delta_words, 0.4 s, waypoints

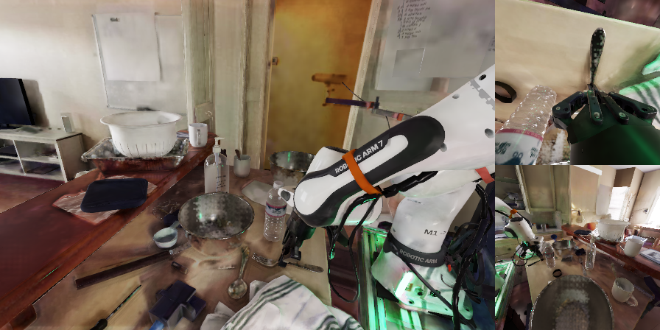R 119 490 509, -27 96 2, -9 0 -100, 8. Camera 505, 2 38 93, 100 -4 0

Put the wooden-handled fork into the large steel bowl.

R left 52 up 97 near 94 cw 8 tipright 1 close 8
